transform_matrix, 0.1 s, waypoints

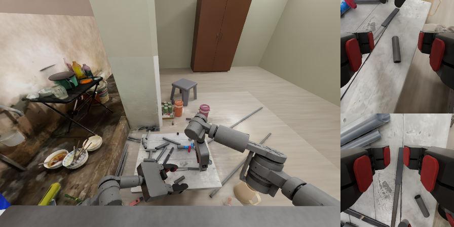R 543 -211 43, 2 -17 -99, -100 -6 -1, 40. L 455 -53 56, 32 -68 -66, -92 -40 -3, 106. Base. Camera 134 1 847, 78 1 -63, 0 -100 -1
right matrix: 0.054 -0.998 0.015 0.543 -0.984 -0.055 -0.169 -0.211 0.169 -0.006 -0.986 0.043; gripper: 0.040
left matrix: 0.239 -0.918 0.317 0.455 -0.620 -0.396 -0.678 -0.053 0.747 -0.034 -0.663 0.056; gripper: 0.106
base: 0.000 0.000 0.000

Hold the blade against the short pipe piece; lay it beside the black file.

right matrix: 0.044 -0.999 0.013 0.533 -0.986 -0.046 -0.163 -0.211 0.164 -0.006 -0.987 0.063; gripper: 0.036
left matrix: 0.242 -0.917 0.318 0.450 -0.616 -0.399 -0.679 -0.048 0.750 -0.032 -0.661 0.076
base: 0.000 0.000 -0.001
